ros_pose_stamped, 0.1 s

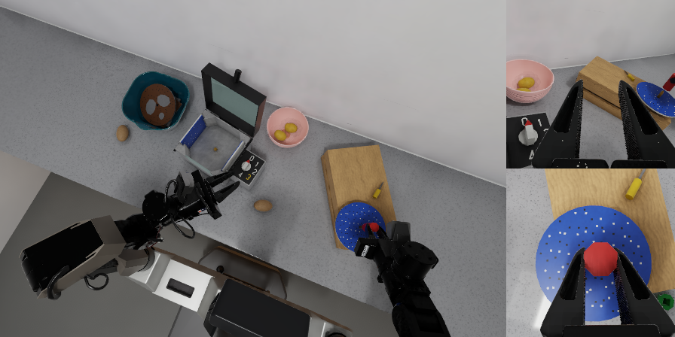R 337 -256 200, 67 21 -71, 29 -96 0, 24. L 301 133 287, 78 -62 5, -60 -73 33, 31. Camera 204 38 907, 22 9 -97, 38 -92 0
right_pose: {position: {x: 0.3370, y: -0.2564, z: 0.2000}, orientation: {x: -0.914, y: -0.138, z: -0.377, w: 0.057}}
right_gripper: {position: 0.0241}
left_pose: {position: {x: 0.3008, y: 0.1335, z: 0.2870}, orientation: {x: 0.681, y: -0.116, z: 0.634, w: 0.348}}
left_gripper: {position: 0.0309}

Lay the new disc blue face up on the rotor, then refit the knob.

right_pose: {position: {x: 0.3379, y: -0.2542, z: 0.1992}, orientation: {x: -0.913, y: -0.137, z: -0.379, w: 0.057}}
right_gripper: {position: 0.0176}
left_pose: {position: {x: 0.3007, y: 0.1394, z: 0.2889}, orientation: {x: 0.684, y: -0.102, z: 0.632, w: 0.351}}
left_gripper: {position: 0.0316}
